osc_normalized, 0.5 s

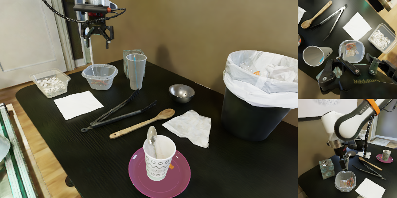R 498 303 207, -17 -16 -97, -68 73 0, 88. Camera 119 -489 498, 56 61 -56, 76 -65 5

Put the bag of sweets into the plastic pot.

[0.003, 0.001, -0.011, -0.008, 0.000, 0.007, -0.99]
